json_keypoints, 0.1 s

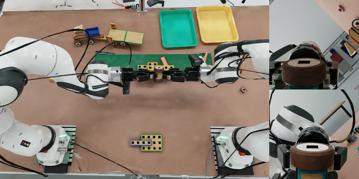R 310 -112 256, -1 100 0, 72 1 -70, 54. L 315 -67 250, 0 -100 0, 71 0 -71, 31. Camera -22 4 1024, 31 4 -95, 1 -100 -4
{"right": {"points": [311.4, -231.7, 256.5, 283.9, -111.9, 282.0, 336.6, -111.5, 230.5]}, "left": {"points": [315.3, 52.7, 249.9, 333.2, -67.3, 231.9, 297.3, -67.3, 267.8]}}

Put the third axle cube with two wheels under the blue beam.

{"right": {"points": [314.9, -221.5, 249.0, 288.7, -101.5, 275.1, 341.1, -101.4, 223.4]}, "left": {"points": [315.7, 52.7, 250.1, 322.7, -67.3, 243.5, 308.5, -67.2, 257.6]}}
